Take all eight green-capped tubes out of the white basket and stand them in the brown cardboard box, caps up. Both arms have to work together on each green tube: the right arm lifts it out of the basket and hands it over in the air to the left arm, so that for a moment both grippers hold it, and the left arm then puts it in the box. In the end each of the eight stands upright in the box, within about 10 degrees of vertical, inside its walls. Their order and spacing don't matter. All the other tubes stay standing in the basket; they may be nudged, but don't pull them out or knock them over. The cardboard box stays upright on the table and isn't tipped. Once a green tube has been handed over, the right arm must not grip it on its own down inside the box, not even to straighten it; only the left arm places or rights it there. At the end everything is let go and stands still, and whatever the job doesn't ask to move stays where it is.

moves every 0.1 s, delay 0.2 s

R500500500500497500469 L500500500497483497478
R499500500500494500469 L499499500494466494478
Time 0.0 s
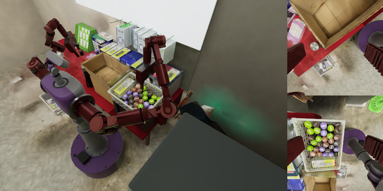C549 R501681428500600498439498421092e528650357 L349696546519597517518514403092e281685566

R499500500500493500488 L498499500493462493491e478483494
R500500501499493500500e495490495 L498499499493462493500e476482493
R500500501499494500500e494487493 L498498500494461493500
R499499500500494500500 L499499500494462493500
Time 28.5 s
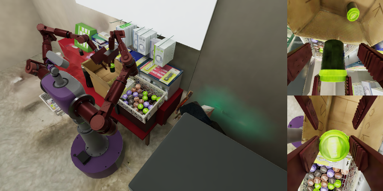C549 R423711520481598510548500588042e478649432 L418720524555578471547500588071e287650559

L512508489e517499500
L503502497
hold
hold
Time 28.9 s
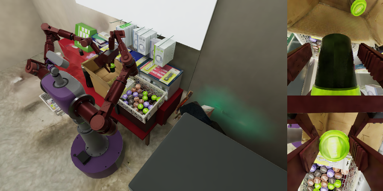C549 R423711520481598510548500588042e478649432 L424724519555579471547500588071e295649559

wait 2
L500500500500500500464
L500500500500500500464
L500501500500500500484
L500500500500500500493
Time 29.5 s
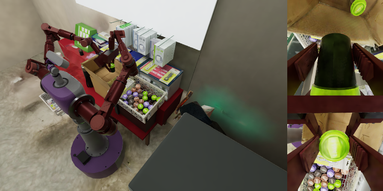C549 R423711520481598510548500588042e478649432 L425724520555579471547500588043e295649559

L500500500500500500493
L500500500500500500493
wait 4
R500497500500500500518
R500495500500500500518
R500496500500500500508
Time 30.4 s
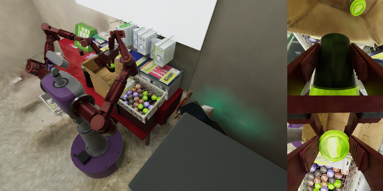C549 R424710520481598510548500588052e477649432 L425724520555579471547500588043e295649559

hold
hold
hold
L500504501500501500490e502502501
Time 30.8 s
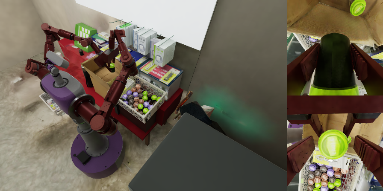C549 R424709520481598511548500588060e477649432 L425724520555579471547500588043e296650559

L502514503501504500490e506510504
L504527505501508501504e512520509
L505540506500510501500e516530511
L504551506499512501490e517538512
L502559505498513500490e517544512
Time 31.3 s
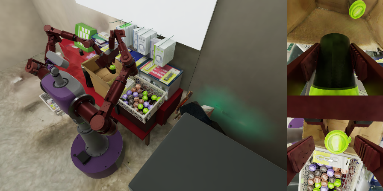C549 R424709520481598511548500588060e477649432 L426734522551579467556499583043e299657562

L499564502498513500504e516548510
L496565500498513500500e514548508
L494562497498512499490e512546505
L493554495498510499490e508540502
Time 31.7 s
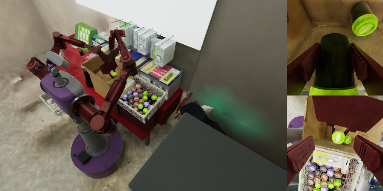C549 R424709520481598511548500588060e477649432 L426756524545579457570499572043e305672566

L493542494498508500504e506531501
L495525496498504500500e503519500
L498510498499501500490e500508500
L499502499
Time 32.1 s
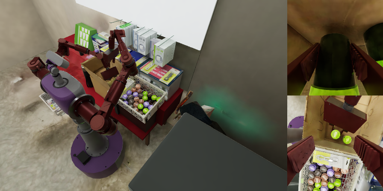C549 R424709520481598511548500588060e477649432 L423777522539577449579500561043e308687567

L500500500500500500504
hold
L500500500500500500490
R505502499500500498500e502499499
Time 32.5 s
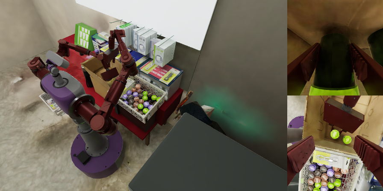C549 R424709520481598511548500588060e478648432 L423777522539577449579500561043e308689567

R521506498502499495500e511496493 L500500500500500500504
R543512495504498492500e524491483
R565519490505497489500e535488474 L500500500500500500490
R580526481505496487500e543486465
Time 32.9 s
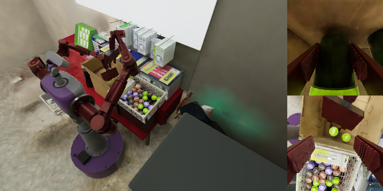C549 R432712519487598513546494589060e483647427 L423777522539577449579500561043e308689567

R591532468503496486500e547485455 L500500500500500500504
R595539453501495487500e548486447
R593545438499494489500e547487439 L500500500500500500490
R585549423497494491500e543490434
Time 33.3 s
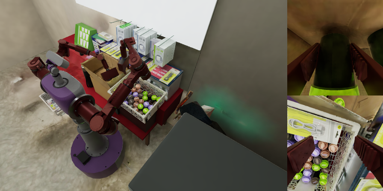C549 R468726506505598517536482591060e500641410 L423777522539577449579500561043e308689567

R570552412495494494500e538494431 L500500500500500500504
R552553406495494498500e532497431
R533550406495495501500e525500434 L500500500500500500490
R516544412495496504500e519503441
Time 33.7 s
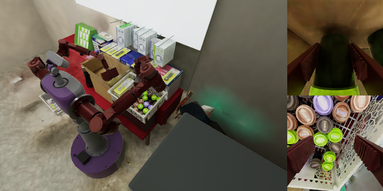C549 R497748471513598513525484596060e516638384 L423777522539577449579500561043e308689567

R503535426496496505500e513504451 L500500500500500500504
R496525445497497504500e508504463
R496515468499499503500e504503478 L500500500500500500490
R498506488e502501491
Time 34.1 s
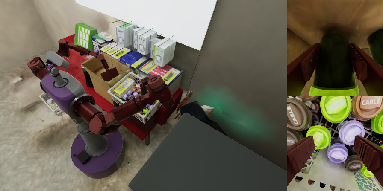C549 R500762442507599507521491597060e522639365 L423777522539577449579500561043e308689567

R500501498 L500500500500500500504
hold
L500500500500500500490
hold
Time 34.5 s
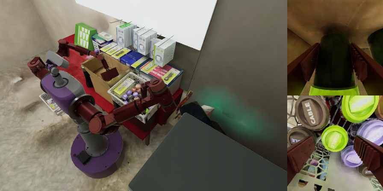C549 R500765437505600507520492598060e523640360 L423777522539577449579500561043e308689567

R500502500500500500493 L500502500500500500504
R501503501500501500493 L500503500
R502503501500502500500 L500504500500500500490
R502504501 L500504500
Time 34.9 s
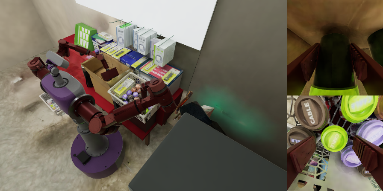C549 R500765437505600507520492598055e523640360 L423778522539577449579500561043e308689567

R501503501500501500500 L500502500500500500504
R500502500 L500501500
R500502500 L500502500500500500490
R500503500
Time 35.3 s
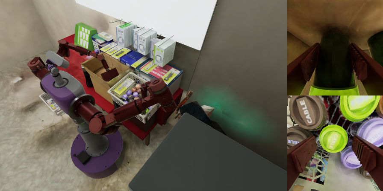C549 R500766437505600507522492597054e523640361 L423778522539577449579500561043e308690567

R500503500 L500501500500500500504
R500503500 L500501500
R500502500 L500502500500500500490
R500502500
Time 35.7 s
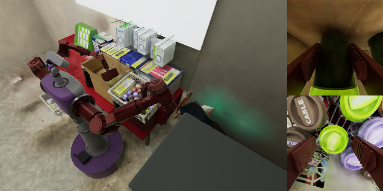C549 R500767437505600507522492597054e523641361 L423779522539577449579500561043e308690567

R500503500 L500501500500500500504
R500503500 L500501500
R500502500 L500501500500500500490
R500502500 L500502500
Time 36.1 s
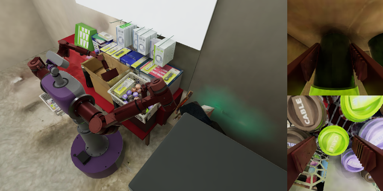C549 R500768437505600507522492597054e524641362 L423779522539577449579500561043e308690567

R500503500 L500502500500500500504
R500502500
L500501500500500500490
hold
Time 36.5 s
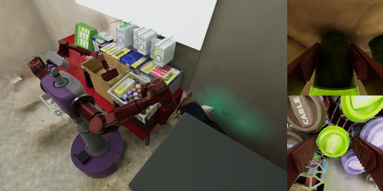C549 R500769437505600507522492597054e524641362 L423780522539577449579500561043e309690567

L500500500500500500504
hold
R500501500500500500481 L500500500500500500528
R500500500500500500481 L500500500500500500528
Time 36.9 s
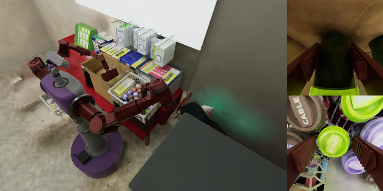C549 R500769437505600507522492597054e524641362 L423780522539577449579500561043e309690567

R501500500500501500492 L500500500500500500512
R500500500500500500492
R500500500500500500492
hold
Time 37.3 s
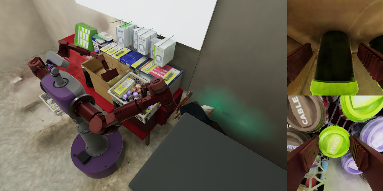C549 R500769437505600507523492597043e524641362 L423780522539577449579500561070e309690567

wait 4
L500491501e500494500
L500465504501500502500e498478500
L499434506503500503500e495459499
L494412505505499503500e490443496
L487403502507499504500e486436491
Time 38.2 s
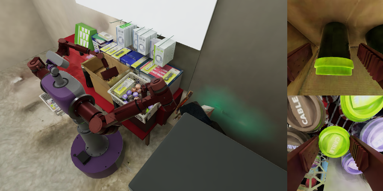C549 R500769437505600507523492597043e524641362 L423771523537578450579502561070e308684566

L480404498509499505500e483436487
L476415495509498505500e482443484
L477435494508498504500e482456485
L484461496505499502500e488473490
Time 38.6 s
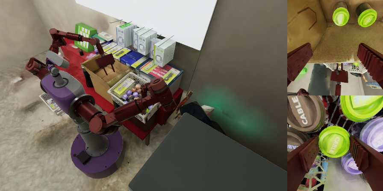C549 R500769437505600507523492597043e524641362 L415728522532586460577501563070e302659562

L493484498e494489496
L499496500
hold
hold
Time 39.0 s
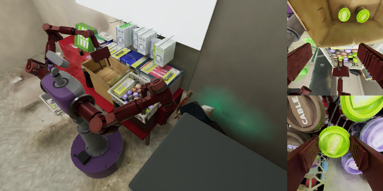C549 R500769437505600507523492597043e524641362 L411718521530588464577499564070e298649559

hold
R500485500e497493494
R497452497e489479477
R493429493e482471464
R492440493e484477469
R496472497e493490485
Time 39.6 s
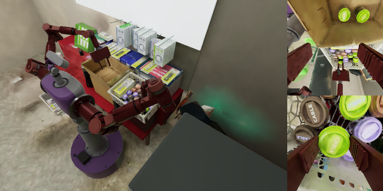C549 R500757436505600507523492597043e521637357 L411718521530588464577500564070e298649559

R499494500
hold
hold
hold
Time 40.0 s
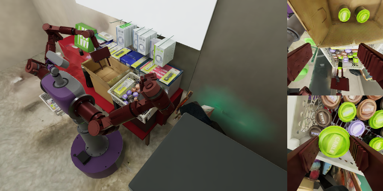C549 R498746435505600507523492597043e517631353 L411718521530588464577500564070e298649559

R500497507500501500490e499498505
R500487526501505499490e495494521
R495475551503511498490e489488540
R483466573505515498490e482486558
R465461588506516500490e474487572
R442459596506517503490e465491580
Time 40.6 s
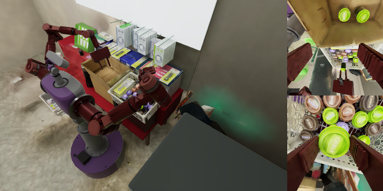C549 R497738450508599510534488593043e514629363 L411718521530588464577500564070e298649559

R418460596506517507490e456496583
R398465587505516510490e449502580
R386471572502515512490e445508573
R386478555500513513490e445513563
